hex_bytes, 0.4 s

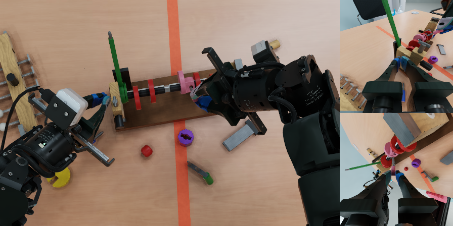R 46 807 277, -67 72 18, 54 64 -55, 8. L -107 833 280, 59 34 73, 77 0 -63, 0. Camera 918, 0 95 30, 100 0 0

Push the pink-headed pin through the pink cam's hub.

81C7FF808801834804FFF800800800800800800FFF
